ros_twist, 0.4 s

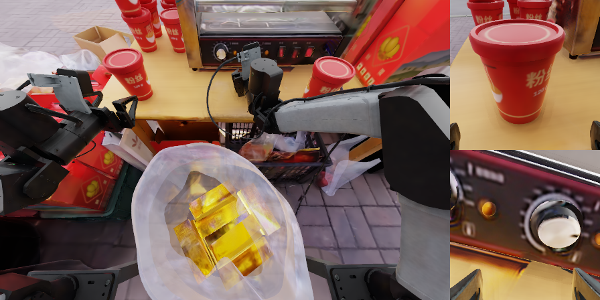R 588 -89 45, 100 4 -7, 6 -96 28, 65. L 419 275 74, 97 -18 -16, -18 -98 1, 98. Camera 109 -1 344, 49 -1 -87, -2 -100 1

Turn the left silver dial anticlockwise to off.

right_twist: {linear: {x: 0.003, y: 0.160, z: 0.011}, angular: {x: 0.26, y: -0.02, z: 0.01}}
right_gripper: {position: 0.066}
left_twist: {linear: {x: 0.000, y: 0.000, z: -0.001}, angular: {x: 0.00, y: 0.00, z: 0.00}}
left_gripper: {position: 0.098}
